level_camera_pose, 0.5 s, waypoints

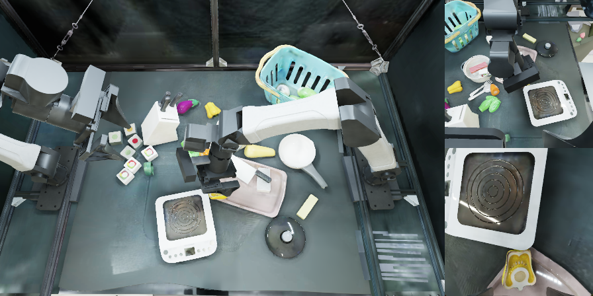R 5 774 250, -22 91 -34, -34 25 91, 67. L -214 539 267, 75 66 -3, -4 0 -100, 73. Camera 827, 0 91 42, 100 0 0
R501693312478591466466525591067 L446635317575566497496500400073

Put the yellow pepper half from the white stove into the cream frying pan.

R500700311477592467467524591068
